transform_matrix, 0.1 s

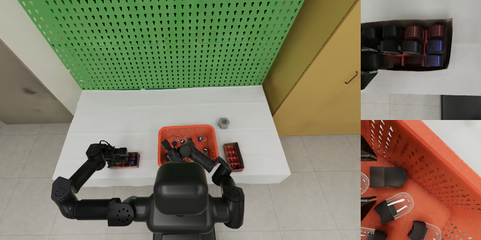R 405 93 69, 29 24 -93, 64 -77 0, 48. L 351 477 152, 1 -2 -100, -100 -2 -1, 22. Camera -89 -21 1403, 53 3 -85, 1 -100 -2
right matrix: 0.712 0.639 0.290 0.405 0.594 -0.769 0.236 0.093 0.374 0.004 -0.927 0.069; gripper: 0.048
left matrix: 0.025 -1.000 0.006 0.351 -0.999 -0.025 -0.022 0.477 0.023 -0.005 -1.000 0.152; gripper: 0.022

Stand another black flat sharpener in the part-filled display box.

right matrix: 0.711 0.641 0.288 0.405 0.594 -0.768 0.242 0.096 0.376 -0.001 -0.927 0.062; gripper: 0.046
left matrix: 0.023 -1.000 0.003 0.351 -0.999 -0.024 -0.025 0.478 0.025 -0.002 -1.000 0.146; gripper: 0.000
